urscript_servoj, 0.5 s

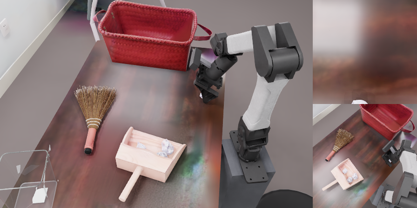R joints -83 90 50 -38 -27 -62, 76 -269 19, 47 -13 -87, -31 -95 -3, 73. Camera 358 516 837, -8 -68 -73, -99 11 0
servoj([-1.4457, 1.5711, 0.8733, -0.6625, -0.4662, -1.0788])
rq_move(5)

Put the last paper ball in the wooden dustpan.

servoj([-1.4455, 1.5670, 0.8710, -0.6612, -0.4673, -1.0784])
rq_move(226)
